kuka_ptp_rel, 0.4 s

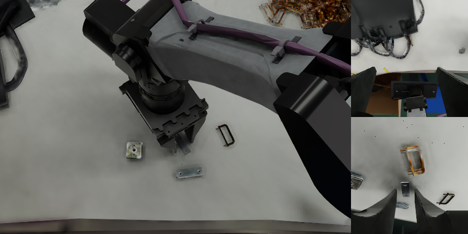R joints 48 120 83 -55 -1 16, 222 6 13, -1 -1 -100, 53 -85 0, 25. L joints 12 86 110 -88 5 9, 270 305 306, 44 0 -90, 2 -100 1, 87. Camera 0 -2 703, 35 2 -94, 0 -100 -2

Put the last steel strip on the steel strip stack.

R: PTP_REL {A1 0.03, A2 -1.81, A3 1.59, A4 -1.41, A5 0.35, A6 -0.01}
R: GRIP(0.0)
